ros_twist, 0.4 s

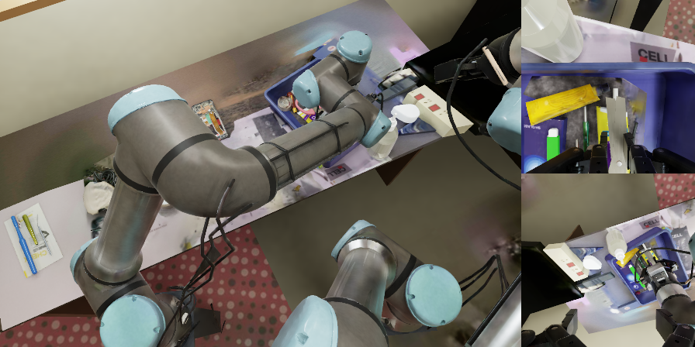R 375 -373 433, 48 -2 -88, 1 100 -2, 87. L 514 -216 75, 0 -1 -100, -53 85 0, 21. Camera -12 35 957, 39 -2 -92, -10 -100 -2

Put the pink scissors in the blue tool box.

right_twist: {linear: {x: 0.000, y: 0.000, z: 0.000}, angular: {x: 0.00, y: 0.00, z: 0.00}}
right_gripper: {position: 0.087}
left_twist: {linear: {x: 0.000, y: 0.001, z: -0.023}, angular: {x: 0.00, y: 0.00, z: 0.00}}
left_gripper: {position: 0.004}
